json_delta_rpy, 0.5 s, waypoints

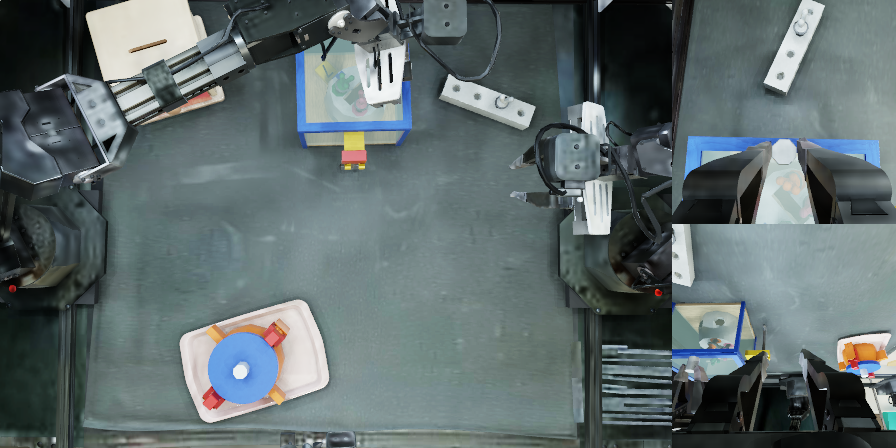R 91 -243 195, -2 62 -78, -100 -2 1, 29. L 255 -99 154, 2 -50 -87, -100 -6 1, 18. Camera 0 -2 870, 5 0 -100, 1 -100 0

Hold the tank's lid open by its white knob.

{"right": {"grip": 0.48}, "left": {"position": {"x": -3.5, "y": -4.5, "z": 6.2}, "rotation": {"roll": -0.6, "pitch": 0.0, "yaw": -0.3}, "grip": 0.69}}
